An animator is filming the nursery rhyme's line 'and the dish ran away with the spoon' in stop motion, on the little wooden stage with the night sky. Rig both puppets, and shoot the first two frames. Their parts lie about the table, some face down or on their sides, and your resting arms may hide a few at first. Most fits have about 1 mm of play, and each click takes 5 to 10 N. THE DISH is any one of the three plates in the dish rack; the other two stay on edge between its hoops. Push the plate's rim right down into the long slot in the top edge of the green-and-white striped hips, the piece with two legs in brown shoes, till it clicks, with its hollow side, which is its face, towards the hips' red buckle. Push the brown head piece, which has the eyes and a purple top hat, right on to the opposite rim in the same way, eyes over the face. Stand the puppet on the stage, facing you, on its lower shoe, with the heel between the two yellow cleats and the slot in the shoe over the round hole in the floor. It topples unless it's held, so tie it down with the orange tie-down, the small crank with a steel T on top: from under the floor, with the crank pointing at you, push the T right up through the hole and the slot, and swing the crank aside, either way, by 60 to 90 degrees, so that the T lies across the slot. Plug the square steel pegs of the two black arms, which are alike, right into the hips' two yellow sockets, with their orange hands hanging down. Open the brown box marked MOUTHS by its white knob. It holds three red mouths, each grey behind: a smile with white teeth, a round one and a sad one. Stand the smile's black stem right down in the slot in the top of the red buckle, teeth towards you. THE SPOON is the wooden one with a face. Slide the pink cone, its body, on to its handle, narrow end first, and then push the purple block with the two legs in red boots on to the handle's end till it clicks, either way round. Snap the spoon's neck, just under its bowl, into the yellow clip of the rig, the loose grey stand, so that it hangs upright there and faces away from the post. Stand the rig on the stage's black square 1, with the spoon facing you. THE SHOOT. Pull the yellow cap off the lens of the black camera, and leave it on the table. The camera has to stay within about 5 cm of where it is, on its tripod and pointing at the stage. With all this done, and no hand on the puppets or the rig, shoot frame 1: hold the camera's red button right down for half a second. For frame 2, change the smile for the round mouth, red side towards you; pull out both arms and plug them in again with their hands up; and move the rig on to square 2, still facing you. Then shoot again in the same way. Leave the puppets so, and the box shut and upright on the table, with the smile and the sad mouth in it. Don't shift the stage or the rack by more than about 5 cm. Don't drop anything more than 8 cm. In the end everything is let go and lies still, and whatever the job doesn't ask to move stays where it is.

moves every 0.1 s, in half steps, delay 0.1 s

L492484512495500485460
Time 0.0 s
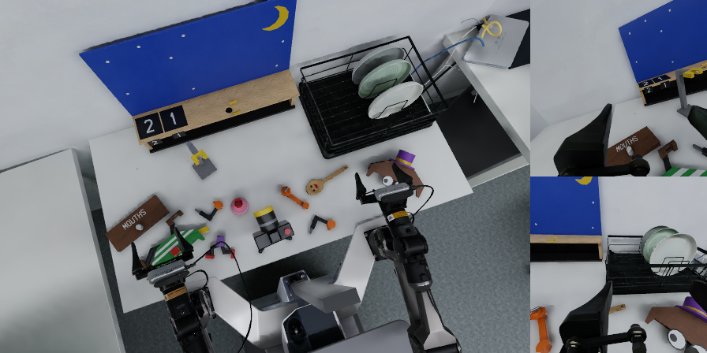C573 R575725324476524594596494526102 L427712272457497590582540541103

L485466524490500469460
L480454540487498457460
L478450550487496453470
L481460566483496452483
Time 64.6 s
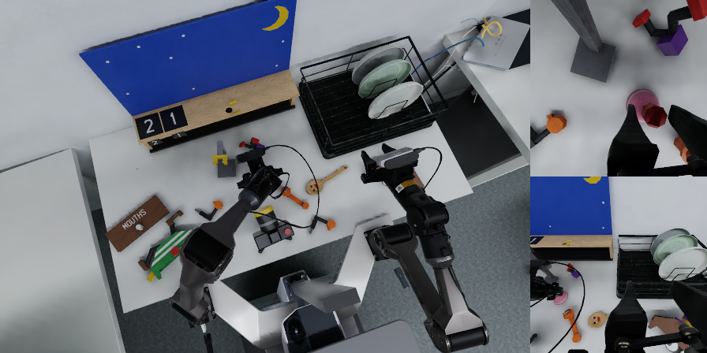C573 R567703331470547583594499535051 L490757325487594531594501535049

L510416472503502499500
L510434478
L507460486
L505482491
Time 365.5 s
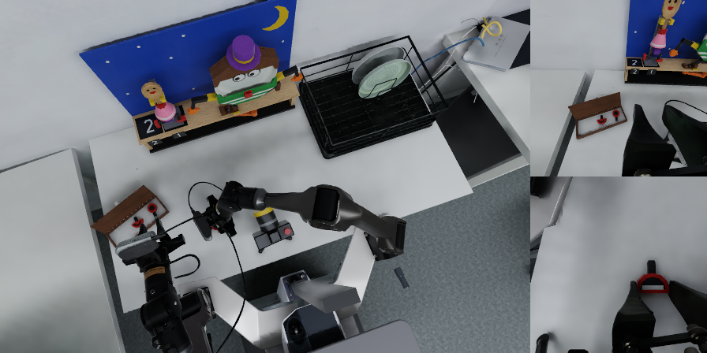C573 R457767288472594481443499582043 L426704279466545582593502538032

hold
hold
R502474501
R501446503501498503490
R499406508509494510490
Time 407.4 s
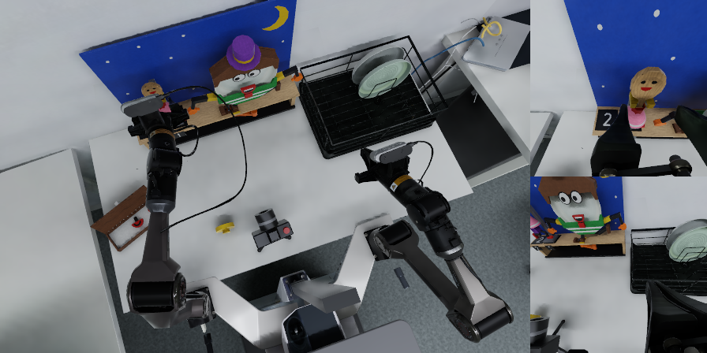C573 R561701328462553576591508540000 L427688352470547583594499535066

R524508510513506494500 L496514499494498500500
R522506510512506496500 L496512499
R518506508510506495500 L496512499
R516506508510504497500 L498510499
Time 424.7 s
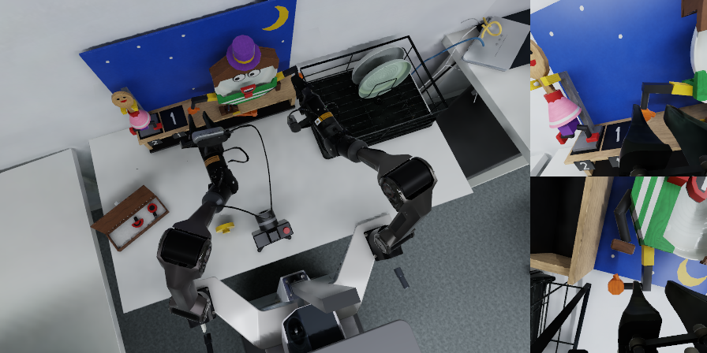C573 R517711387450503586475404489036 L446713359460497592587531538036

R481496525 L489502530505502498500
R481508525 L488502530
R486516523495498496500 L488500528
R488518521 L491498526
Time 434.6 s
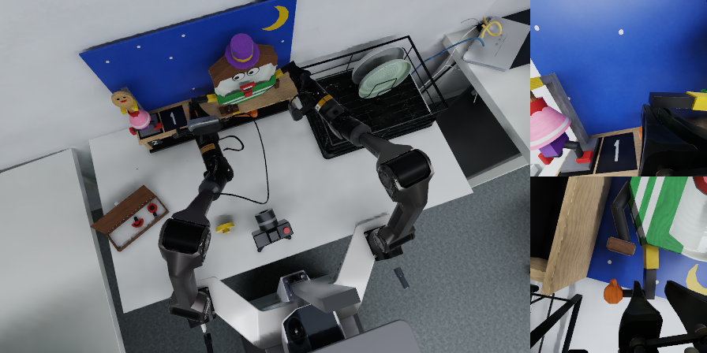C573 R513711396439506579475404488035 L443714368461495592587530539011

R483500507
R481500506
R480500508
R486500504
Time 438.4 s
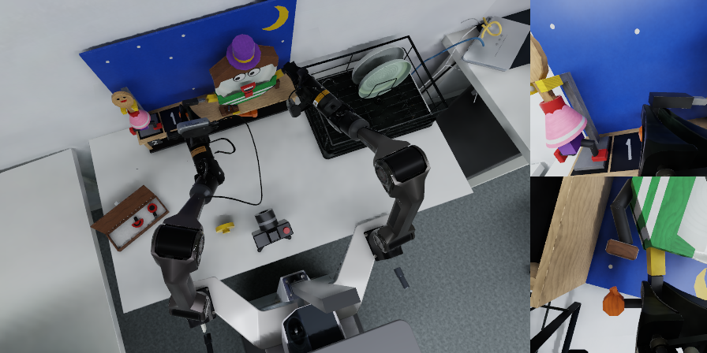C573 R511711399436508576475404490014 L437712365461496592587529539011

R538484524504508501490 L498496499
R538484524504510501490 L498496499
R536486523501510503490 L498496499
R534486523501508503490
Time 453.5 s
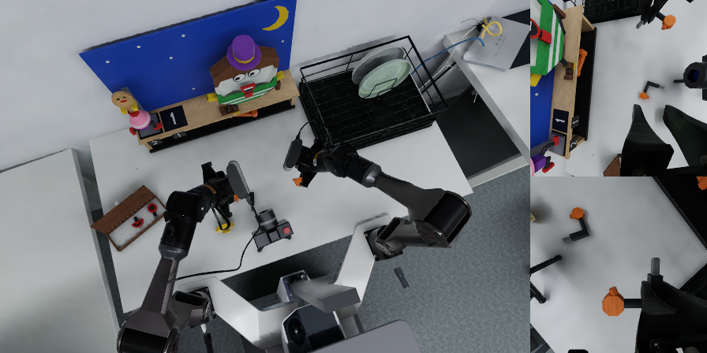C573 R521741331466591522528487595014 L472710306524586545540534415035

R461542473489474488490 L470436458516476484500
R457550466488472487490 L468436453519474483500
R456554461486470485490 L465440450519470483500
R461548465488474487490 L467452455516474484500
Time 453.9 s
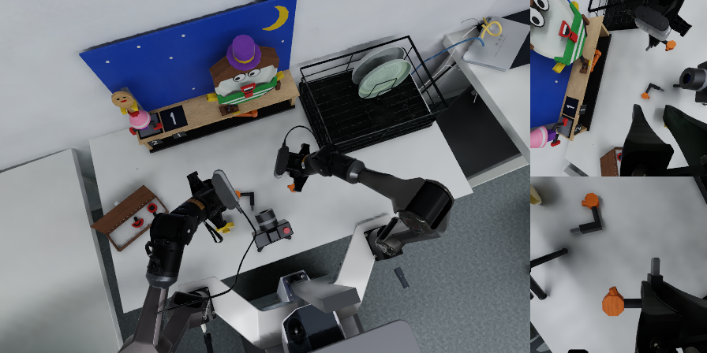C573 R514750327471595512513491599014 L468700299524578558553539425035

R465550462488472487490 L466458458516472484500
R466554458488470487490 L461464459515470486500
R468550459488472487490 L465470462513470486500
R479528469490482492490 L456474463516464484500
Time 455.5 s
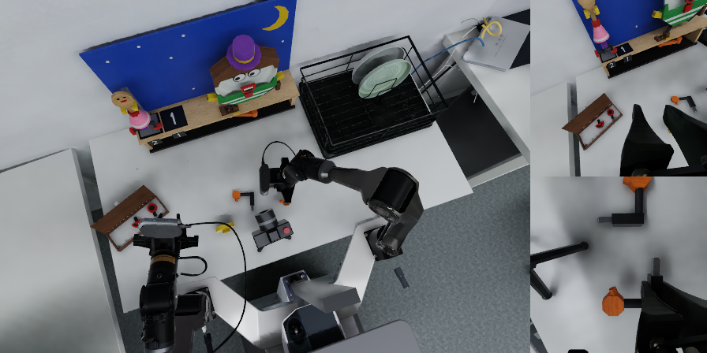C573 R508762319480598499493499600014 L437704283482560578598521506035

L458506494517470489500
L461500491519470490500
L465496490519472490500
L479494495514482490500
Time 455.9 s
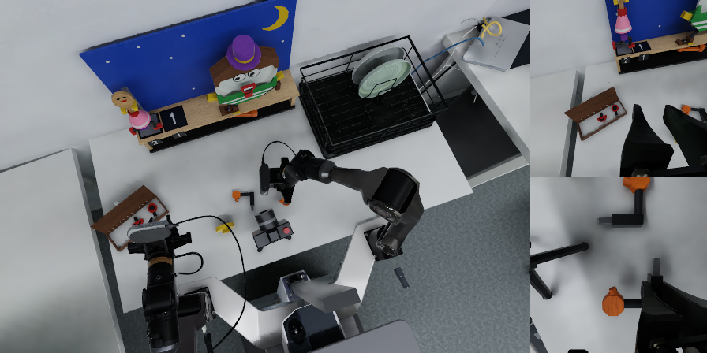C573 R508761319480598499493499600014 L430708282472556578596512525035

L483486494515486495500
L486480493516490497500
L488478492518488496500
L489476490518488496500
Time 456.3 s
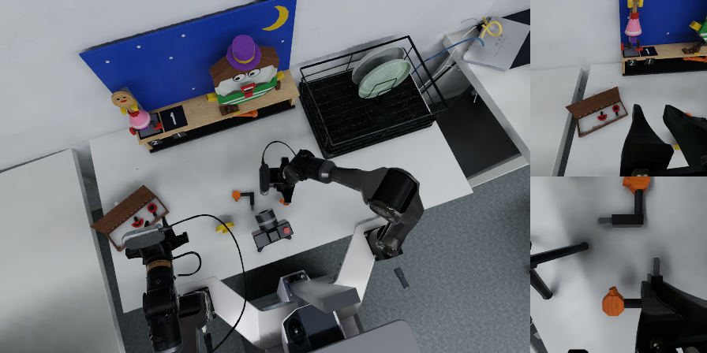C573 R508761319480598499493499600014 L428707280469552579594507532035

L491476490518488496500
L490480492517490495500
L491484495511492498500
L492488497506496502500
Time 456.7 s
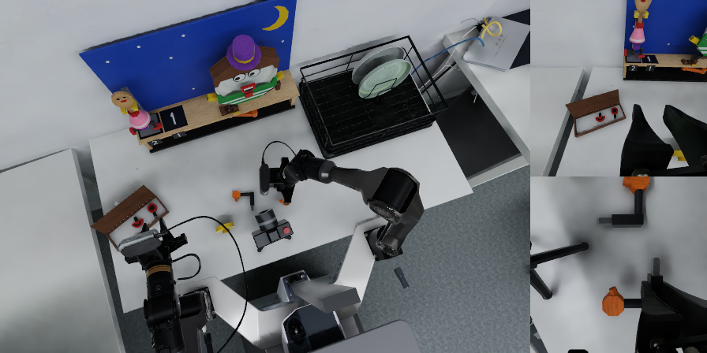C573 R508761319480598499493499600014 L427705279467548581593502537035

L494488498
L494490500
L494490500
L496490501
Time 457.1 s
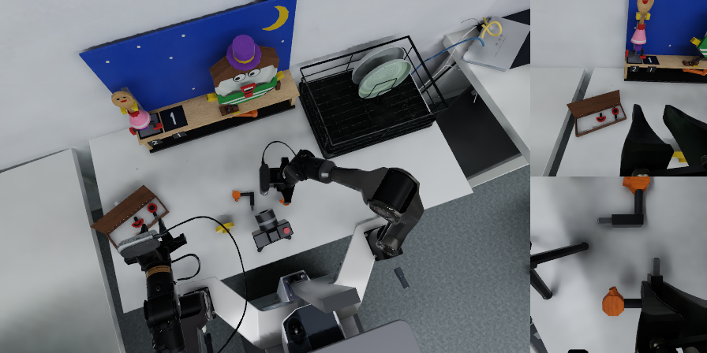C573 R508761319480598499493499600014 L427705279466547581593502538035

L498492499
L500494500
L500494500
L500496500
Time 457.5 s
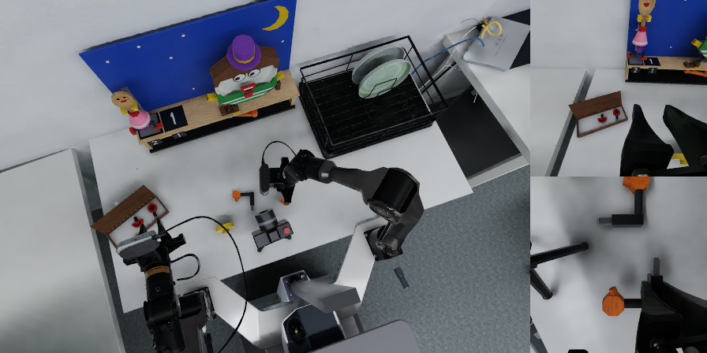C573 R508761319480598499493499600014 L426704279465547581592502538035

L500496500
hold
hold
hold
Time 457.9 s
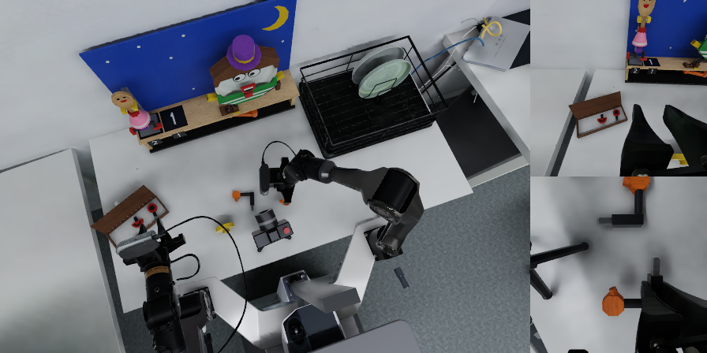C573 R508761319480598499493499600014 L427704279465546582592502538035

hold
hold
hold
hold
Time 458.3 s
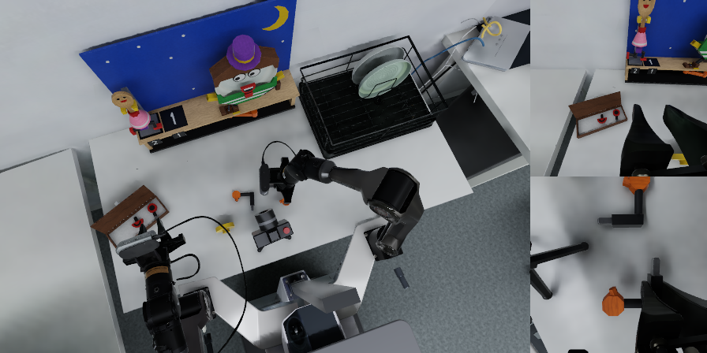C573 R508761319480598499493499600014 L427704279465546582592502538035

hold
hold
hold
R500512500
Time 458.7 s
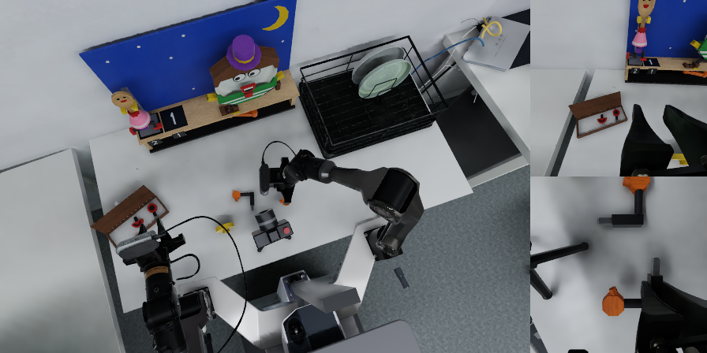C573 R508761319480598499493499600014 L427704279465546582592502538035

R497520501
R497526501
R500526500
R503526499
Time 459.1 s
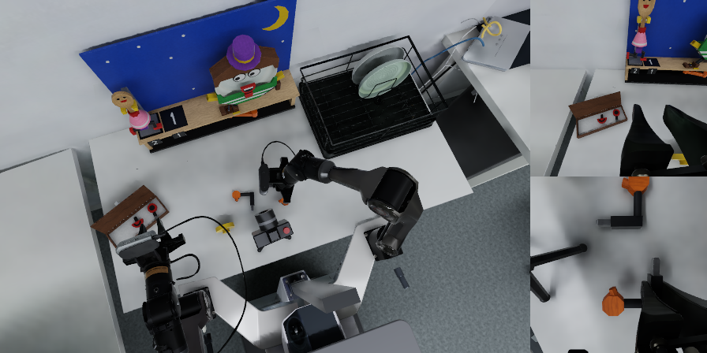C573 R507762319479598500493499600014 L426704279465546582592502538035

R503528499
R503526499
R503528499
R503528499
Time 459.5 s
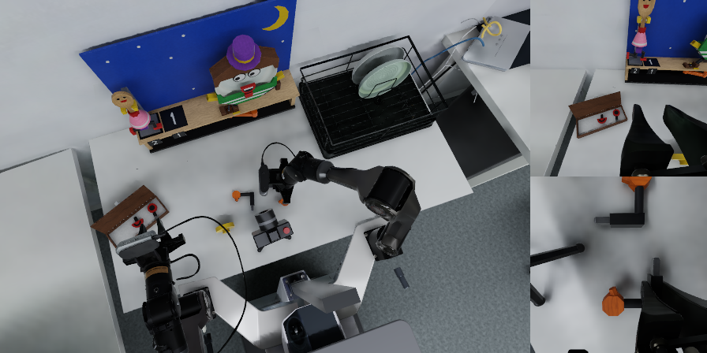C573 R507765319479598500493499600014 L426704279465546582592502538035

R504524499
R504520499
R505514498
R505514498
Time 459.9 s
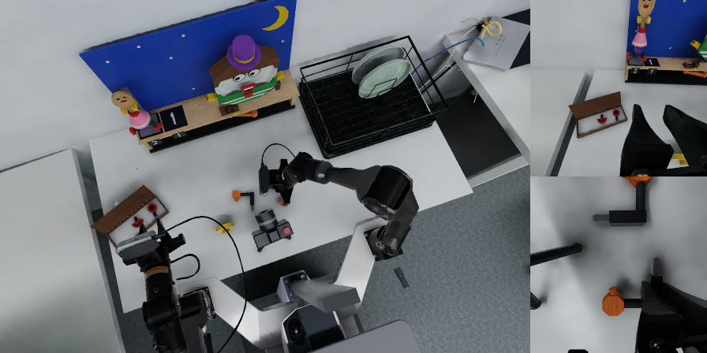C573 R507766319478598500493499600014 L426704279465546582592502538035

R505512498
R504512499
R503510499
R501506498
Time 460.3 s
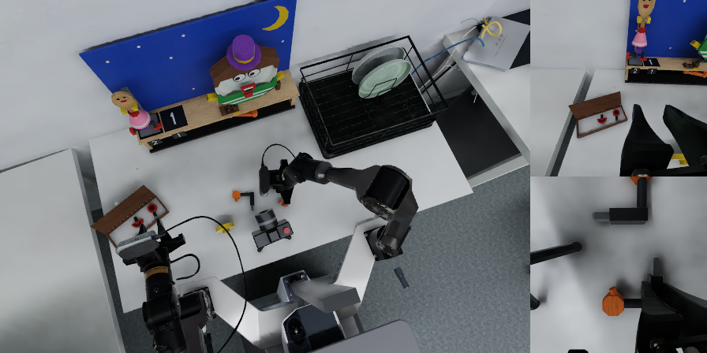C573 R507767319479598500493499600014 L426704279465546582592502538035

hold
hold
hold
R500500500500500500523
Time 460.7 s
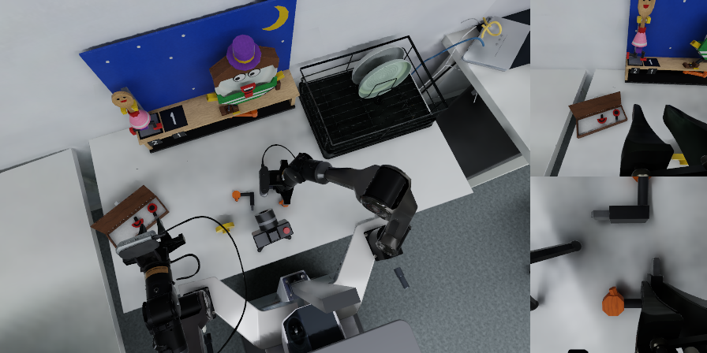C573 R507768319479598500493499600014 L426704279465546582592502538035

R500500500500500500523
R506474500500500500518
R513448500
R521432501500504500500
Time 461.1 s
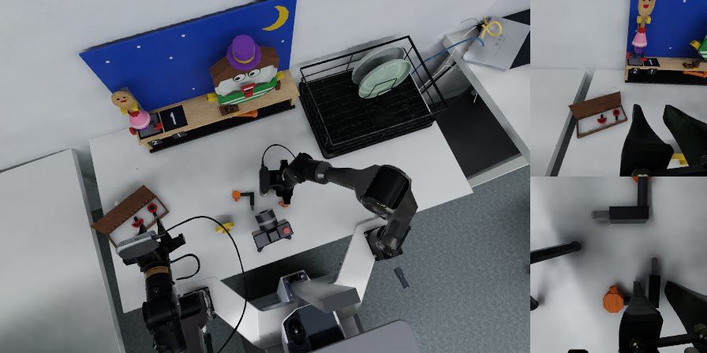C573 R507766319479598500492499600035 L426704279465546582592502538035

R523424506501506503500
R526432516502510505500 L515488524493506489500
R528440523506514506500 L530474547486514480500
R523456519505512504500 L531478545484514480500
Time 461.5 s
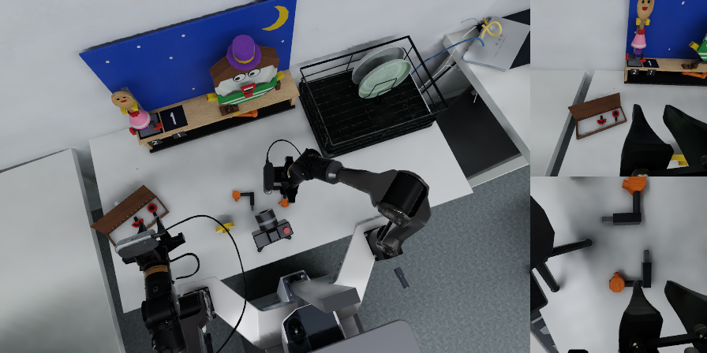C573 R510755319476597501497498600035 L428700282469548582594500535035

R526462516505512504500 L540492550478514478500
R531464515505512504500 L549502555474516476500
R531466515505512504500 L545504552474514478500
R529466514505512504500 L546510550472512482500
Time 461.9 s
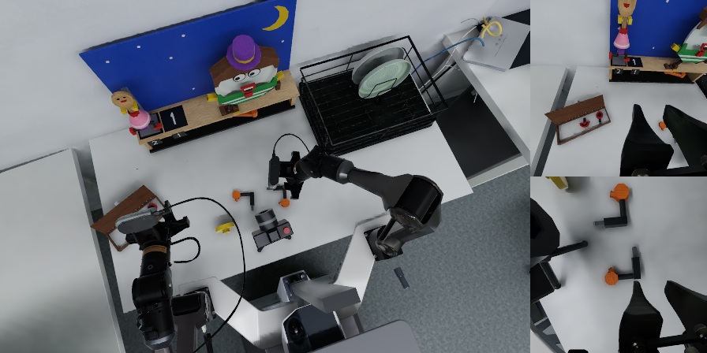C573 R513750321473596505503496600035 L434697291483558580596491527035

R531468515503512503500 L554516553472514484500
R531468513502514505500 L557520554470512483500
R531466513504514506500 L560528553471512486500
R531466513504514506500 L563532550470510488500
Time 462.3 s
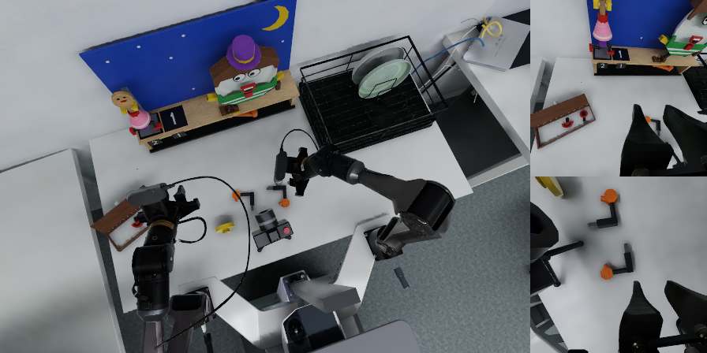C573 R517745323470595509510494599035 L443697301495569573596485521035

R531466513504514506500 L566538548470510489500
R531466513504516506500 L568540543471508492500
R534468512504516506500 L570544537472508495500
R534468512506516506500 L568548535472508496500
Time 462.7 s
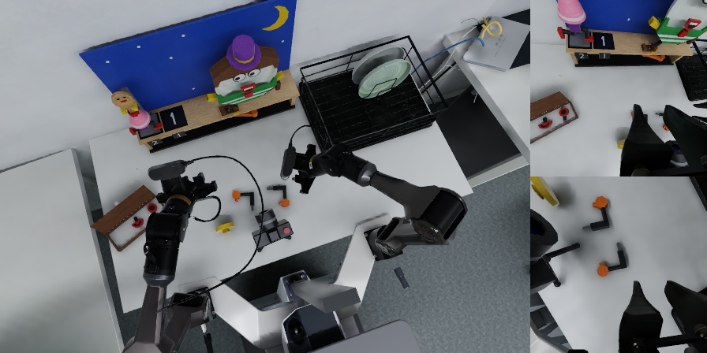C573 R521740325467593514518492598035 L455702310504578563596481518035

R534468512507516505500 L568552530473506499500
R534468512506516506500 L567554526474506502500
R534468512506516506500 L569556522474506502500
R540464512508518507500 L569558516475506504500
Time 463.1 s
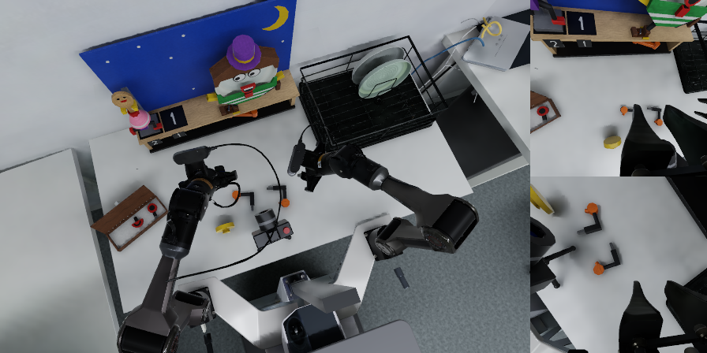C573 R525736327465591519526490596035 L467709316508585553597481516035

R542460513507520509500 L568560511477506505500
R546458514509522510500 L567562509476504507500
R550458513509526512500 L566564506478504507500
R553456512510528514500 L563566501478504507500
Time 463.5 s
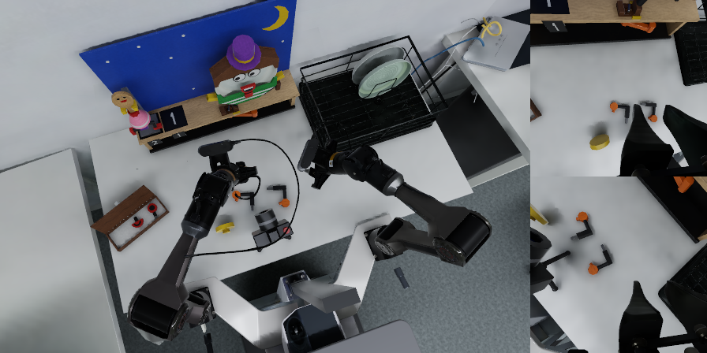C573 R530730328462589526536488593035 L478716318510589545597482515035

R555456513510528514500 L563566497480504508500
R554456510512528515500 L562568492481504510500
R554458508512528515500 L561568490481504510500
R552458508512528515500 L559568489483504511500
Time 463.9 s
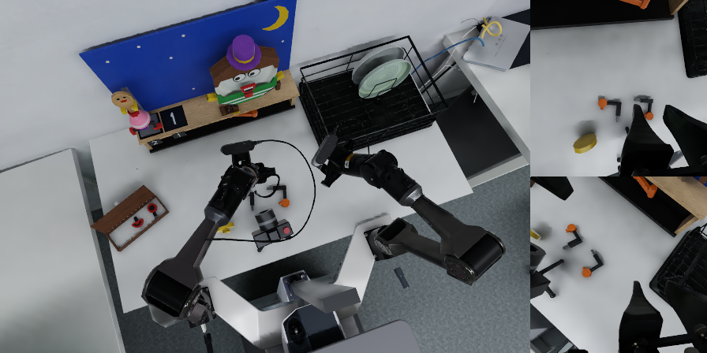C573 R538723330459583538552487584035 L491727319509593535598486513035

R552458510514528513500 L557570484483504511500
R550460507514528513500 L555572481485504512500
R550462507514528515500 L556572479485504512500
R551462505516528516500 L554572479487504512500
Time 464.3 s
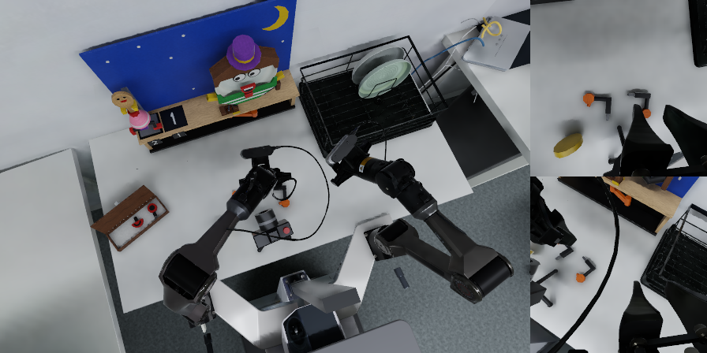C573 R545718330459578548563487576035 L499737317507596528599490512035

R551460505517530519500 L553572476489504513500
R547462504515528518500 L544564477490504511500
R549462505517530519500 L543564475492504512500
R550462503517528517500 L538560475492504510500
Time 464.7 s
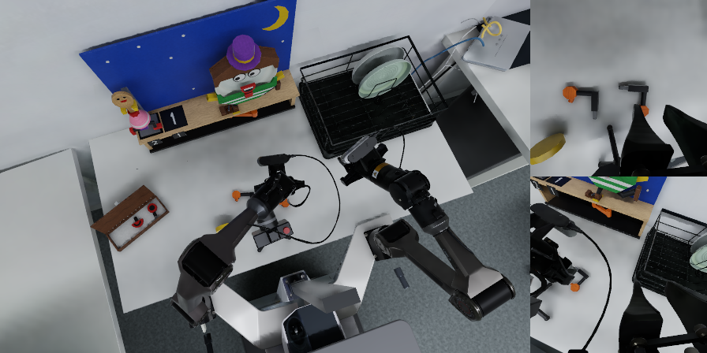C573 R553712330460569560577489563035 L509748314502598521599495510035

R544468503516526516500 L533552480494504511500
R544470503517526517500 L517532487497504508500
R540470501517524517500 L505516493500502506500
R537472502516524514500 L497506497
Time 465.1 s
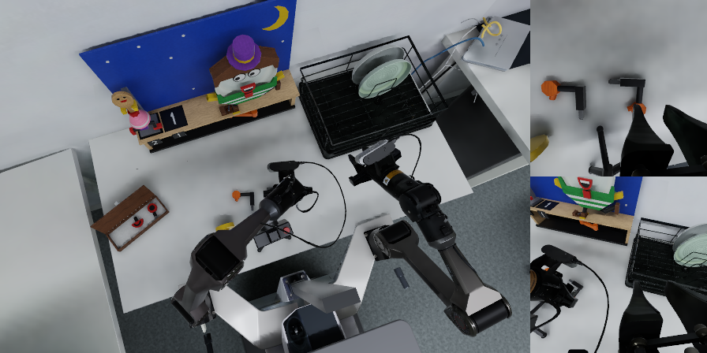C573 R559708330463560571586492551035 L513754311500598519600498509035

R529476502513518511500 L495506496
R527480503511516510500 L496506494
R523482502512512508500 L496506494
R523482502511514510500 L496506494
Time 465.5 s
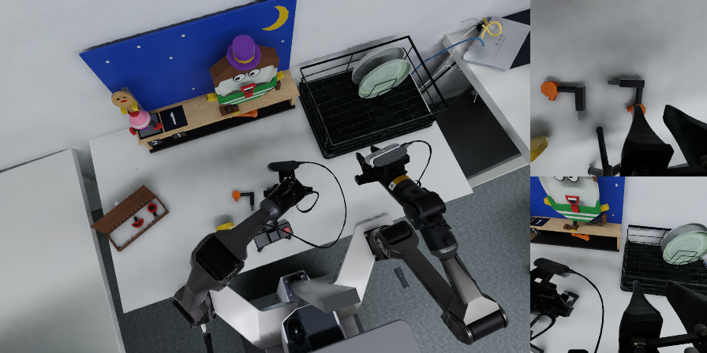C573 R564706330467554577590495542035 L513754312500598520600498509035

R519482500511512510500 L495506496
R519482500511512510500 L495506496
R518482502509512510500 L495506496
R514484503508510507500 L497504497
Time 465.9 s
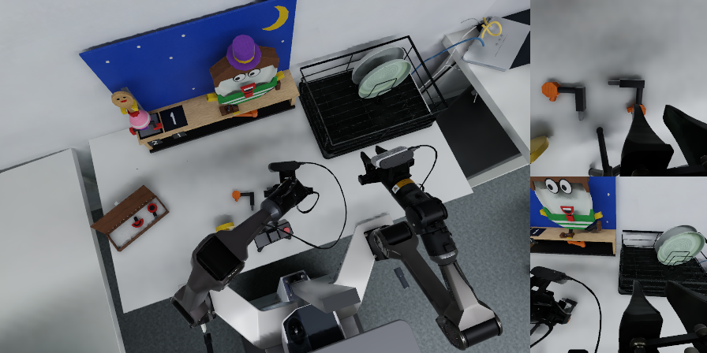C573 R566705330468550580592497538035 L513754312499598520600499509035

R510488501507506505500 L497502497
R506490500506504502500
R506492502
R506490502
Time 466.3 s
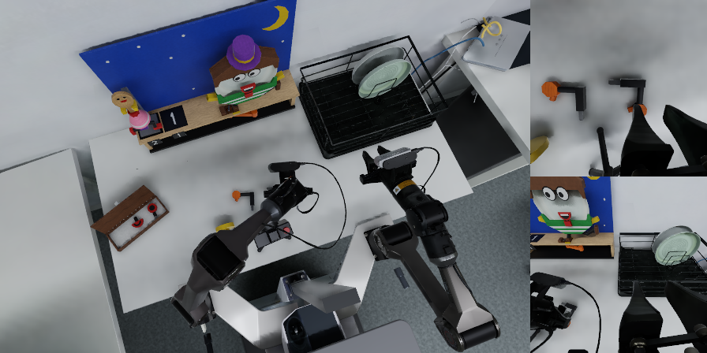C573 R567704330469548582594499535035 L513755311499598520600499509035

R504490501
R502492501
R500494500
R500496500
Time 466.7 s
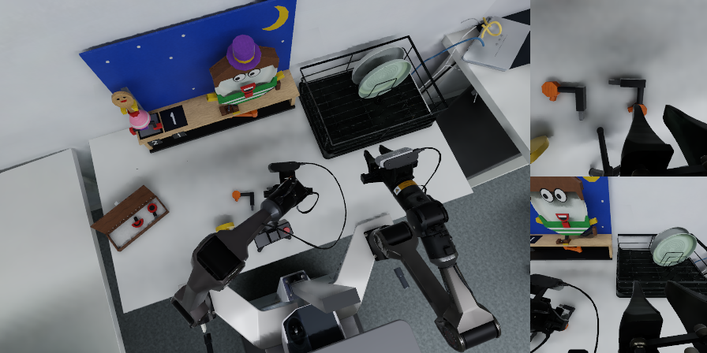C573 R567703330471547583594499534035 L513755311499598520600499509035

hold
hold
hold
hold
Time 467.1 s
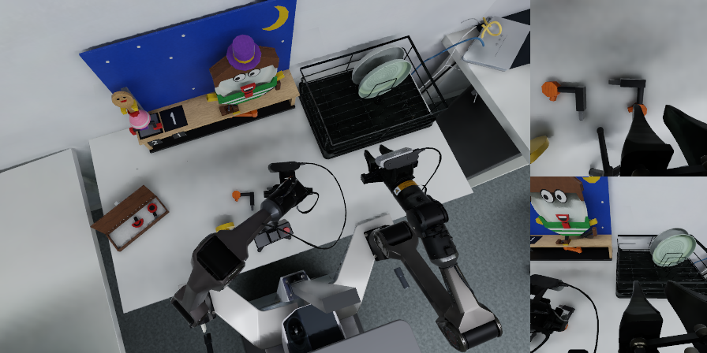C573 R567703330471547583594498534035 L513755311499598520600499509035

hold
hold
L499520502499500502500
L498536506
L500540506501500504500
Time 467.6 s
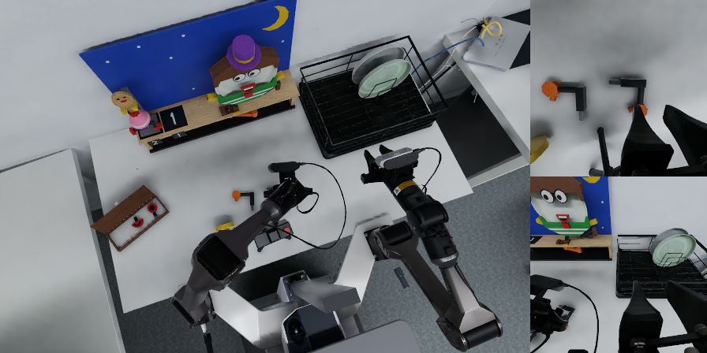C573 R567703330471547583594498534035 L513757311497598519600501509035

L501538509
L504530512
L506526513
L506524513
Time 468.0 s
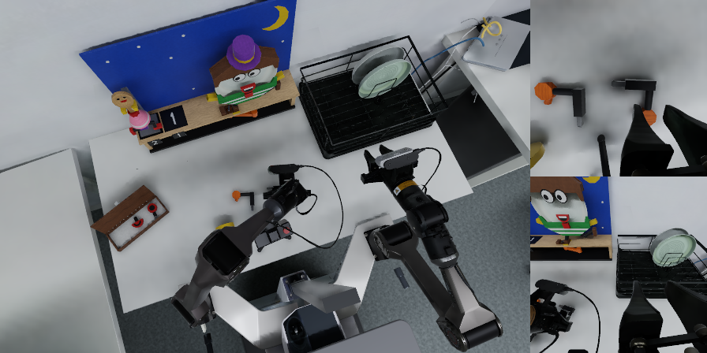C573 R567703330471547583594498534035 L512762311495598518600503509035

L505518510
L503518510
L502518511
L502518513
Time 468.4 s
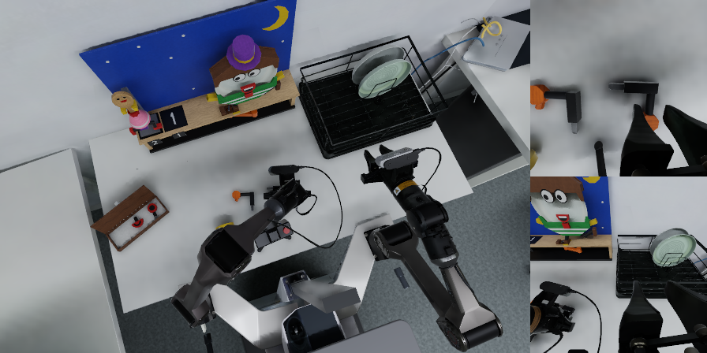C573 R567703330471547583594498534035 L512765312495598519600503508035

L502514511
L503508510
L501504509
L501504509
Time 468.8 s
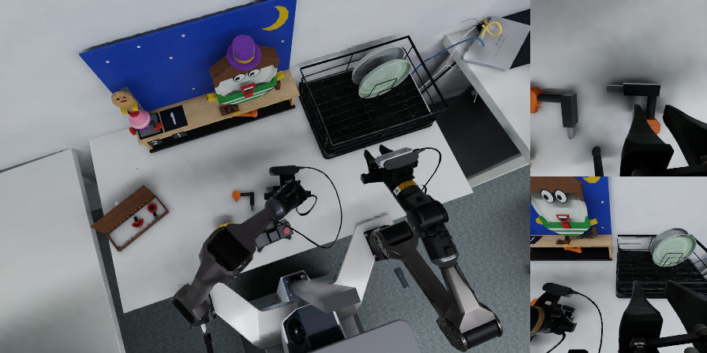C573 R567703330471547583594498534035 L513767312495598519600503508035

L501504509
L501502509
L502502507
L501500504
hold
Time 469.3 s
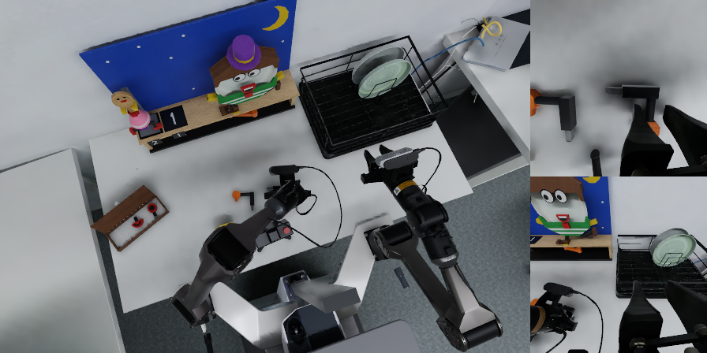C573 R567703330471547583594498534035 L513767313496598519600502508035

hold
hold
L500500500500502500465
L500500500500502500465
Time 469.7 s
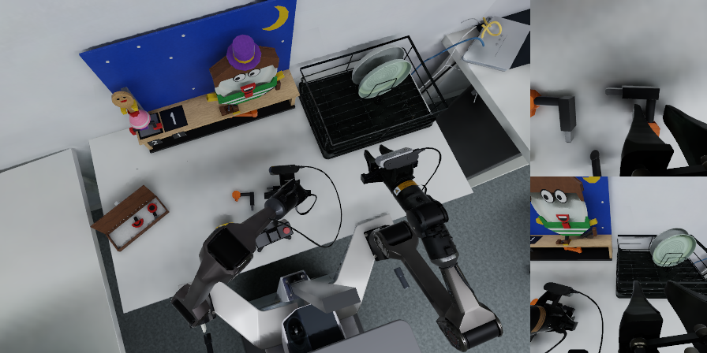C573 R567703330471547583594498534035 L513767313496598520600502508021

L500500500500502500480
L500500500500500500491
L500500500500500500491
L500500500500500500491
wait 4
L500472500
L499444502
L489414513505492493491
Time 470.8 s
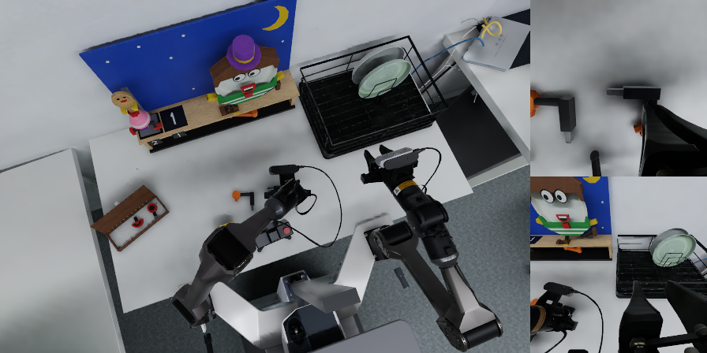C573 R567703330471547583594498534035 L513766313496598520600502508010

L481390525507484486491
L468386537512474477491
L461388546514468471491
L459394545516466465491
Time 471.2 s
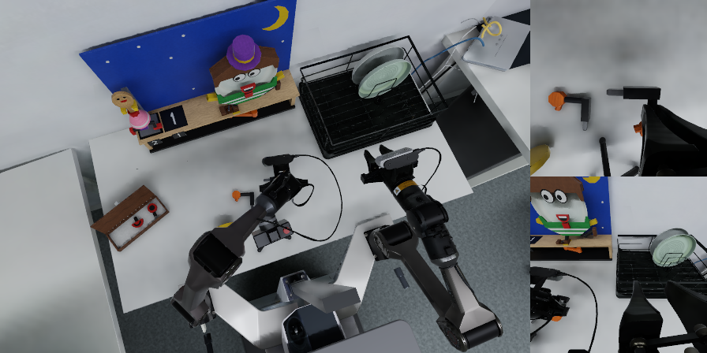C573 R567703330471547583594498534035 L508750319502596526598493518010

L463398544517466464491
L468402542520468460491
L471408541520468460491
L474410538521470459491
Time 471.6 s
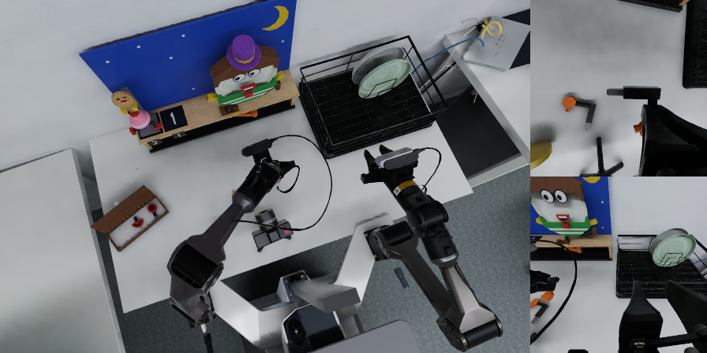C573 R567703330471547583594498534035 L501735327514592537590473533010

L477412536522470457491
L477412534522470457491
L480414533522470457491
L480414533522472457491
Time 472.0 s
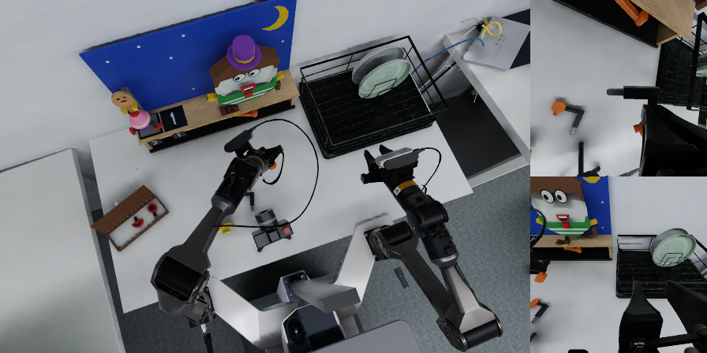C573 R567703330471547583594498534035 L496724332523584549578454542010

L480416533522472457491
L480416533523472457491
L479418531524472455491
L477418530524472455491
